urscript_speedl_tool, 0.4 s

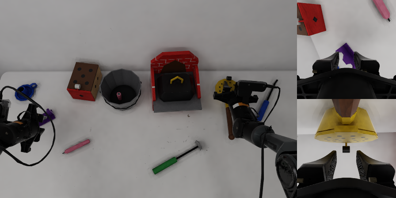R 299 705 399, 9 43 90, -100 0 10, 35. L -356 680 244, -1 87 50, -20 49 -85, 34. Camera 776, 0 90 44, 100 0 0

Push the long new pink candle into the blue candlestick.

speedl(in_tool([0.000, 0.000, 0.000, 0.00, 0.00, 0.00]), a=5) # right
rq_move(164) # right
speedl(in_tool([0.071, 0.047, -0.004, -0.22, 0.34, -0.60]), a=5) # left
rq_move(169) # left
